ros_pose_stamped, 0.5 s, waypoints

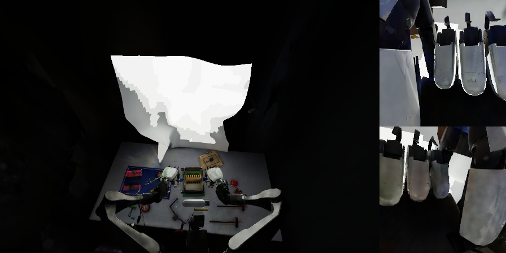R 427 -112 78, 15 77 -62, -97 -1 -25, 15, tips 44 92 67, 46 51 73, 26 76 6, 41 75 -7, 54 72 -21. L 433 76 68, -1 -85 -53, 98 -12 18, 0, tips 46 -83 63, 44 -57 64, 25 -71 7, 30 -78 -18, 50 -69 -22. Camera -42 23 1209, 64 -3 -77, -3 -100 1
right_pose: {position: {x: 0.4268, y: -0.1124, z: 0.0781}, orientation: {x: -0.675, y: 0.595, z: 0.218, w: 0.377}}
right_gripper: {position: 0.0151}
right_thumb: {thumb_x: 0.0441, thumb_y: 0.0925, thumb_z: 0.0673}
right_index: {index_x: 0.0464, index_y: 0.0510, index_z: 0.0733}
right_middle: {middle_x: 0.0260, middle_y: 0.0757, middle_z: 0.0065}
right_ring: {ring_x: 0.0407, ring_y: 0.0746, ring_z: -0.0075}
right_little: {little_x: 0.0543, little_y: 0.0722, little_z: -0.0213}
left_pose: {position: {x: 0.4327, y: 0.0764, z: 0.0682}, orientation: {x: 0.684, y: 0.547, z: -0.304, w: 0.375}}
left_gripper: {position: 0.0000}
left_thumb: {thumb_x: 0.0456, thumb_y: -0.0831, thumb_z: 0.0631}
left_index: {index_x: 0.0437, index_y: -0.0569, index_z: 0.0644}
left_middle: {middle_x: 0.0254, middle_y: -0.0711, middle_z: 0.0066}
left_ring: {ring_x: 0.0300, ring_y: -0.0778, ring_z: -0.0176}
left_little: {little_x: 0.0504, little_y: -0.0689, little_z: -0.0217}

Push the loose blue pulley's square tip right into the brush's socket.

right_pose: {position: {x: 0.4263, y: -0.1125, z: 0.0777}, orientation: {x: -0.678, y: 0.591, z: 0.222, w: 0.376}}
right_gripper: {position: 0.0000}
right_thumb: {thumb_x: 0.0441, thumb_y: 0.0927, thumb_z: 0.0673}
right_index: {index_x: 0.0464, index_y: 0.0508, index_z: 0.0734}
left_pose: {position: {x: 0.4282, y: 0.0659, z: 0.0694}, orientation: {x: 0.682, y: 0.539, z: -0.318, w: 0.378}}
left_thumb: {thumb_x: 0.0455, thumb_y: -0.0830, thumb_z: 0.0631}
